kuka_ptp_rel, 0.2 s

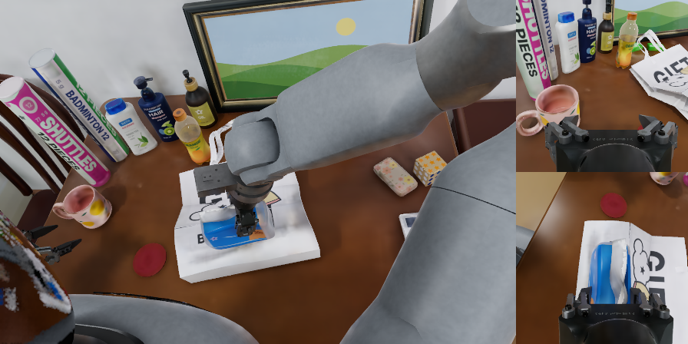R joints 53 67 -99 121 68 -30 -16, 334 31 191, 8 36 -93, 92 33 21, 55. L joints 110 -68 -89 -113 -14 30 68, 307 454 155, 74 -34 -58, -37 -93 6, 93. Camera 3 -198 870, 54 24 -81, 13 -97 -20

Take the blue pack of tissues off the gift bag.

R: PTP_REL {A1 3.25, A2 -2.39, A3 -3.26, A4 2.12, A5 -1.04, A6 2.31, A7 -1.75}
R: GRIP(14.3)
L: PTP_REL {A1 -1.35, A2 1.15, A3 1.90, A4 0.70, A5 -0.55, A6 3.09, A7 -0.17}
L: GRIP(65.7)
